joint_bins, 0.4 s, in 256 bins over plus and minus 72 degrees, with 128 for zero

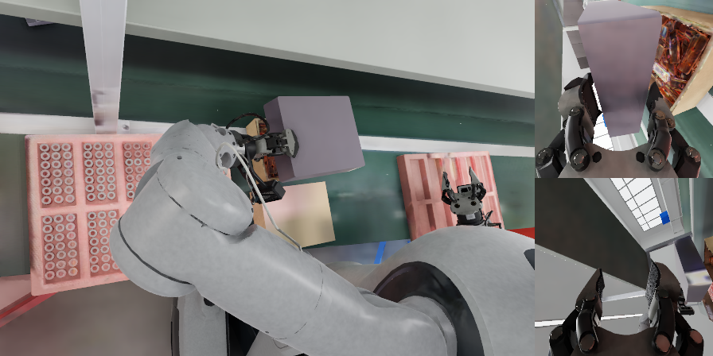R joints -136 -81 118 -120 57 -2 48, 273 -307 235, 92 35 14, -7 52 -85, 58. L joints 161 33 -113 -97 109 44 31, 337 179 169, 14 -93 -34, -6 33 -94, 61. Camera 149 546 873, 15 -41 -90, -6 -91 41

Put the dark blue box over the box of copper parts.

116 132 154 124 106 122 124 123 136 133 125 138 128 133 129 44
